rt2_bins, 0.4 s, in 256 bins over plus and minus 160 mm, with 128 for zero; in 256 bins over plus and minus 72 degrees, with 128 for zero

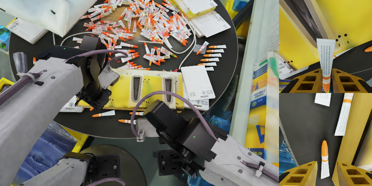R 139 -91 45, 37 3 -93, 92 5 38, 26. L 218 132 98, 4 7 -100, -58 -81 -8, 11. Camera 49 15 568, 37 -6 -93, -7 -100 3

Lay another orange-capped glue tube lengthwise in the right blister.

0 133 129 113 127 128 127 189 147 129 131 124 132 160 237
